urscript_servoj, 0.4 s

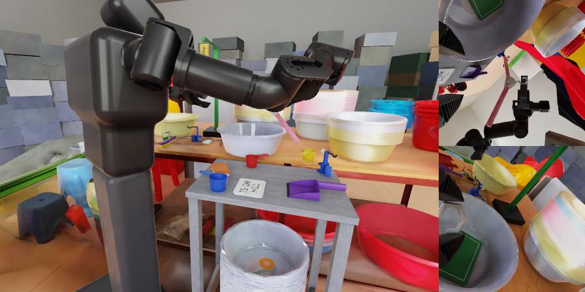R joints -71 -43 34 -67 -76 75 35, 607 -189 288, 35 85 -40, 55 -53 -65, 42. L joints -44 39 -6 -87 62 83 -55, 507 169 271, 16 -98 -15, -63 -22 75, 51. Camera -275 -706 360, 68 68 -28, 71 -71 0
servoj([-1.2357, -0.7526, 0.5920, -1.1767, -1.3251, 1.3013, 0.6148]) # right
rq_move(142) # right
servoj([-0.7750, 0.6856, -0.0971, -1.5115, 1.0762, 1.4424, -0.9519]) # left
rq_move(118) # left

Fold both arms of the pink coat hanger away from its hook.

servoj([-1.1613, -0.6933, 0.4827, -1.1299, -1.4979, 1.1563, 0.6237]) # right
rq_move(255) # right
rq_move(115) # left
